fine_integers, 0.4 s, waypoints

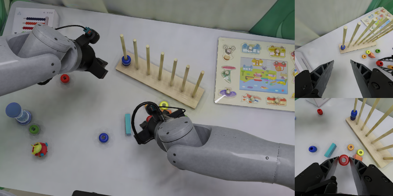R 313 -12 83, 38 32 -87, 64 -77 0, 27. L 423 146 193, 37 -26 -89, -53 -85 3, 43. Camera 81 -39 1092, 28 4 -96, 16 -99 0
31309,-1222,8326,-27059,-9839,-7099,2716,42311,14641,19253,28086,-7907,6510,4326

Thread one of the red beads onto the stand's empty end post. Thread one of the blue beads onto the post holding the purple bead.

32662,-2996,12857,-27451,-9036,-7297,0,37595,17712,16762,29205,-5247,5723,4394
